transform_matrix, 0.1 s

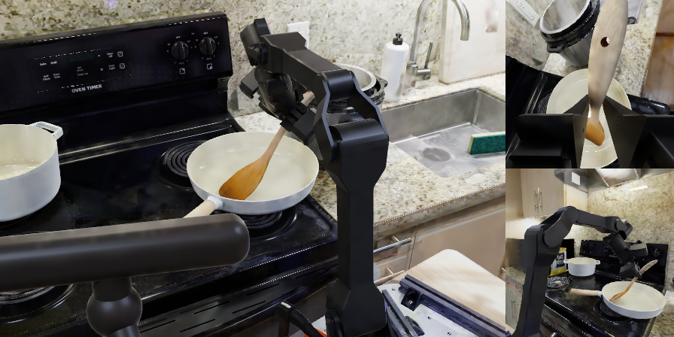R 433 -114 239, 43 -45 -78, -90 -31 -32, 15. Camera -427 386 741, 76 -37 -53, -44 -90 0
matrix: 0.095 -0.898 0.430 0.433 -0.836 -0.306 -0.455 -0.114 0.540 -0.317 -0.780 0.239; gripper: 0.015

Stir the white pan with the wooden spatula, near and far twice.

matrix: 0.095 -0.898 0.430 0.433 -0.837 -0.306 -0.454 -0.115 0.540 -0.317 -0.780 0.239; gripper: 0.000
